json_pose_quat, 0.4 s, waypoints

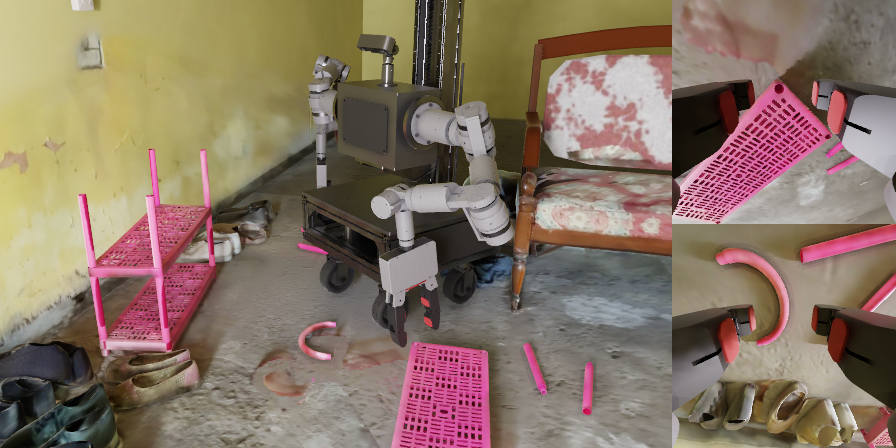R -193 -716 96, 1 1 -100, 53 85 2, 106. L 158 371 116, -15 4 -99, -99 6 15, 106. Camera 1239 1547 1042, -52 -78 -34, -83 56 0
{"right": {"position": [-0.193, -0.716, 0.096], "rotation": [0.005, 0.277, 0.961, 0.008], "gripper": 0.106}, "left": {"position": [0.158, 0.371, 0.116], "rotation": [0.043, 0.682, -0.727, -0.065], "gripper": 0.106}}

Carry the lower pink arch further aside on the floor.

{"right": {"position": [-0.113, -0.700, 0.097], "rotation": [0.000, 0.073, 0.996, 0.056]}}
